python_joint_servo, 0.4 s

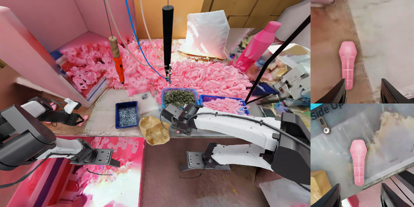R joints 55 73 42 -56 19 80, 158 -178 80, 30 -13 -95, -43 -90 -1, 46. L joints 48 76 41 -47 21 61, 194 438 70, 35 -14 -93, -26 -97 5, 42. Camera -85 -48 663, 56 3 -82, 3 -100 -2
right.servo_j([0.962, 1.269, 0.739, -0.974, 0.329, 1.393])
right.gripper.move(0.046)
left.servo_j([0.837, 1.329, 0.723, -0.826, 0.359, 1.066])
left.gripper.move(0.042)

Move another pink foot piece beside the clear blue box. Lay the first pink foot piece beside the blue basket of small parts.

right.servo_j([0.962, 1.267, 0.738, -0.993, 0.331, 1.394])
left.servo_j([0.911, 1.348, 0.768, -0.822, 0.446, 1.169])
